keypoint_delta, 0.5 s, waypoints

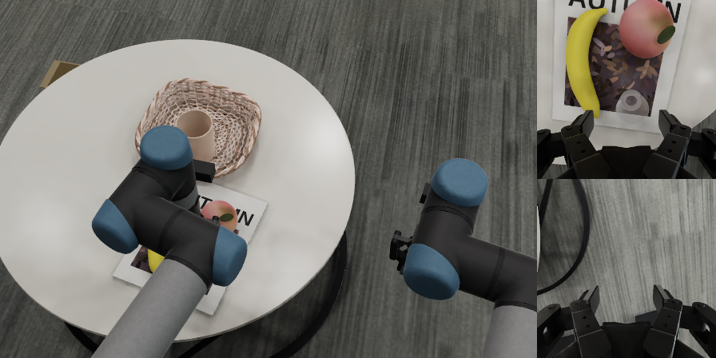R 272 1066 533, 0 100 0, 92 0 -38, 60. L -155 1085 610, 0 100 0, 97 0 -24, 72. Camera 1208, 0 82 57, 100 0 0

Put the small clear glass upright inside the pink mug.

R500500500496501502504500498 L507558487504500498495500501
